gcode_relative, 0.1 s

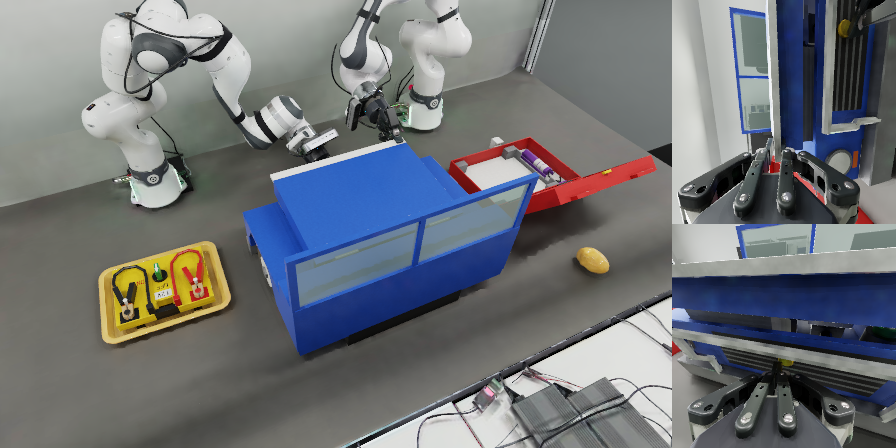R 363 -5 129, 84 25 -47, 28 -96 -2, 0. L 369 178 260, 97 0 -23, -23 -1 -97, 14. Camera 1335 -459 1077, -64 29 -71, 41 91 0

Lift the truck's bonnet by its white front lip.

T2 G91 G1 X1.9 Y0.2 Z8.0 A-0.2 B1.1 C-0.5 S0.0
